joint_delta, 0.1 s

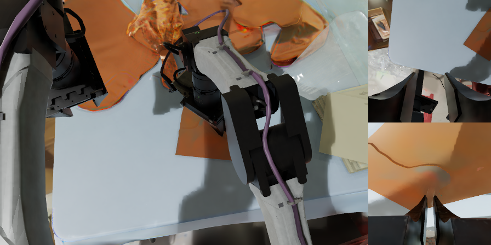R joints 21 139 116 -70 0 -31, 402 -17 18, -6 -2 -100, 78 -63 -3, 9. L joints 9 87 103 -79 -7 -14, 297 211 284, 42 19 -89, 42 -91 0, 41. Camera 2 6 721, 51 8 -86, 4 -100 -7

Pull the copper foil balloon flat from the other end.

R488412387591471491491 L500500500500500500499
